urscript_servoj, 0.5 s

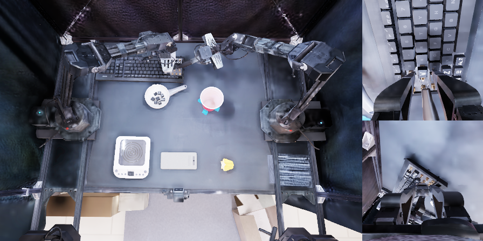R joints -47 11 25 -124 -34 59, 272 -80 96, 5 67 -74, -85 -37 -39, 23. L joints 32 33 -11 0 68 -149, 258 48 41, 0 1 -100, 100 -1 0, 23. Camera -254 -15 1004, 25 1 -97, 1 -100 -1
servoj([-0.8267, 0.1989, 0.4302, -2.1602, -0.5935, 1.0339]) # right
rq_move(158) # right
servoj([0.5665, 0.5844, -0.1945, 0.0025, 1.1826, -2.5948]) # left
rq_move(159) # left

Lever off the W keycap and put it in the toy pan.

servoj([-0.8288, 0.1983, 0.4249, -2.1701, -0.5940, 1.0446]) # right
rq_move(255) # right
servoj([0.5644, 0.5894, -0.1978, 0.0096, 1.1793, -2.6006]) # left
rq_move(227) # left
